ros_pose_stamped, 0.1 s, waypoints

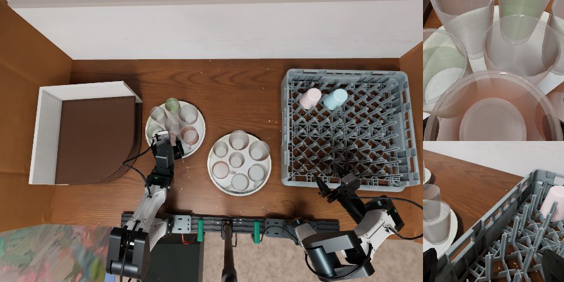R 215 -334 207, 83 50 -25, 52 -85 0, 72. L 335 252 95, 75 16 -64, 21 -98 1, 71. Camera 146 7 1042, 20 7 -98, 3 -100 -6
right_pose: {position: {x: 0.2150, y: -0.3343, z: 0.2070}, orientation: {x: -0.762, y: -0.214, z: -0.589, w: 0.165}}
right_gripper: {position: 0.0722}
left_pose: {position: {x: 0.3355, y: 0.2518, z: 0.0951}, orientation: {x: -0.900, y: -0.098, z: -0.423, w: 0.042}}
left_gripper: {position: 0.0712}

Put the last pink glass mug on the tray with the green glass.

right_pose: {position: {x: 0.2151, y: -0.3342, z: 0.2070}, orientation: {x: -0.765, y: -0.214, z: -0.586, w: 0.161}}
right_gripper: {position: 0.0727}
left_pose: {position: {x: 0.3253, y: 0.2518, z: 0.0764}, orientation: {x: -0.911, y: -0.093, z: -0.399, w: 0.041}}
left_gripper: {position: 0.0608}
